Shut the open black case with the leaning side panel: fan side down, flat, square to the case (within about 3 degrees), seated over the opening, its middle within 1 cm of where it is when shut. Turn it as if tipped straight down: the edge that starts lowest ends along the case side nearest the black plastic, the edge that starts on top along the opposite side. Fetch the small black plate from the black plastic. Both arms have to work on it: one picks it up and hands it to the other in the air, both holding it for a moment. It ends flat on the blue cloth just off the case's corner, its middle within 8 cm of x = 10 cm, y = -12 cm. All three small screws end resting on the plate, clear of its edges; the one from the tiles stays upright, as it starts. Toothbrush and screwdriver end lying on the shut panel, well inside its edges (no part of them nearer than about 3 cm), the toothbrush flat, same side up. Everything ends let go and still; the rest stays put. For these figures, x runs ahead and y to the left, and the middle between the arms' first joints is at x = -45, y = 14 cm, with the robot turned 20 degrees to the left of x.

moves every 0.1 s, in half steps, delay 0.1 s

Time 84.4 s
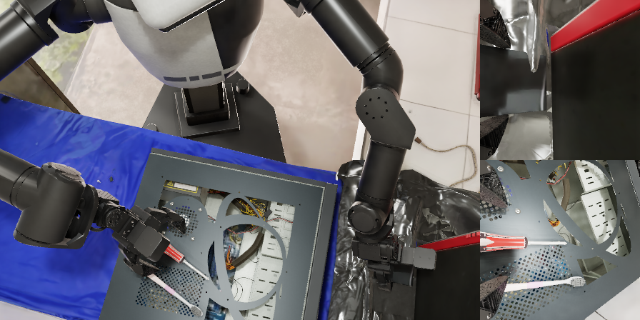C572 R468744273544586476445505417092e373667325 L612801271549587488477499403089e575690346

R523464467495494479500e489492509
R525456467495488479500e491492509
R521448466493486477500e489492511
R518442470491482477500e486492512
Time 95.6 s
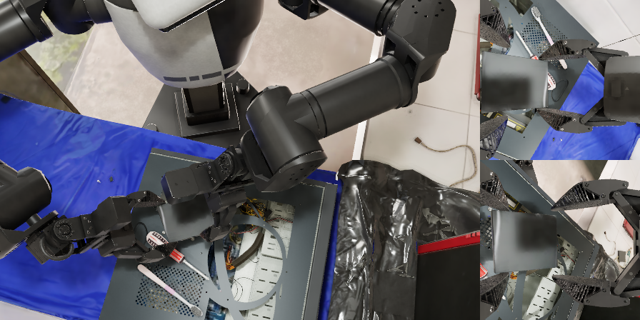C572 R470721289567571524534500406084e365663333 L479714291454587483465500594092e573640343

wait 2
L508500501e507502505
L522498499498494502500e520506513
L545498494497486504500e539512523
L565498495499480504500e554516535
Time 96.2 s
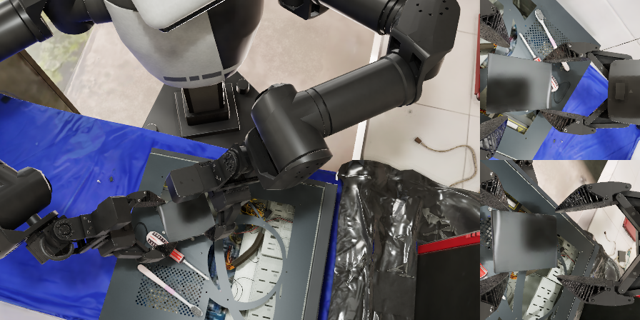C572 R470721289567571524534500406084e365663333 L482714291454586481462500592092e576641345

L585500497501476506500e566520549
L602502504501472506500e576526565
L617504512499466504500e580532579
L624508523499464504500e580536593
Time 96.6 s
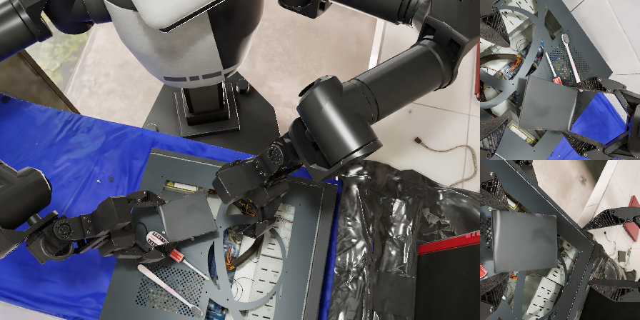C572 R470721289567571524534500406084e365663333 L501714291455585472445499584092e589645356

L629510533501462504500e575540607
L631516546501460504500e567542618
L628518557502458502500e556542628
L624522571504458501500e543542633
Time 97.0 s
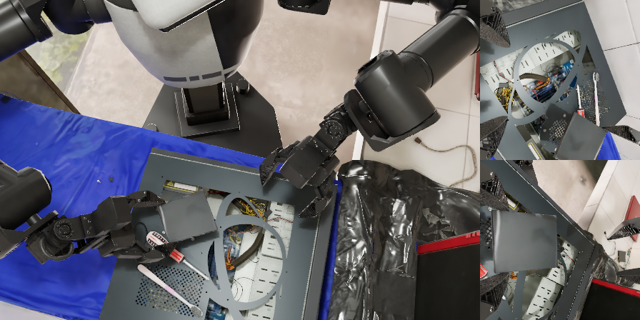C572 R470721289567571524534500406084e365663333 L527717299463584460424497565092e604653378

L613522578502462498500e528540635
L602522582502464498500e514536635
L587522586504464499500e501534629
L575522585506466499500e490530618
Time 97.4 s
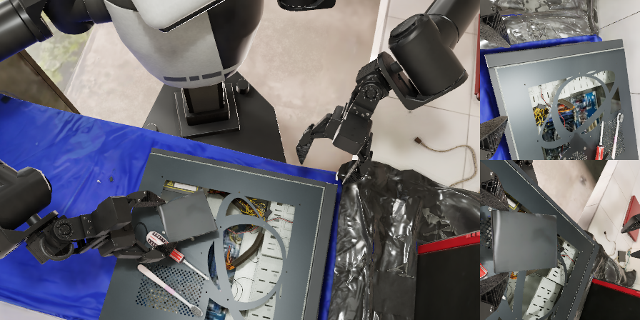C572 R470721289567571524534500406084e365663333 L552721317478586453407497537092e609661407

L560520581506472497500e484524605
L547516573504476497500e480520590
L534512561502480498500e478516576
L524510546502486498500e483510554
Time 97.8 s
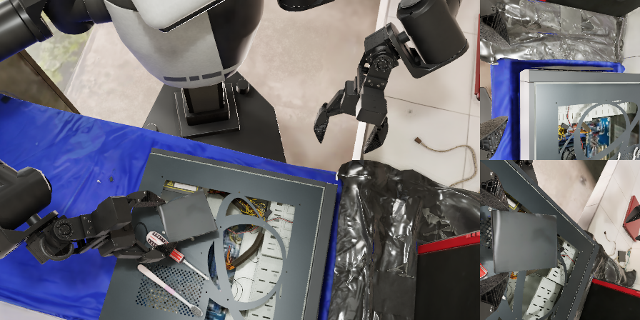C572 R470721289567571524534500406084e365663333 L563725332489587453402498520092e606665425

L513506526502492498500e490504529
L505502511e497502510
hold
hold
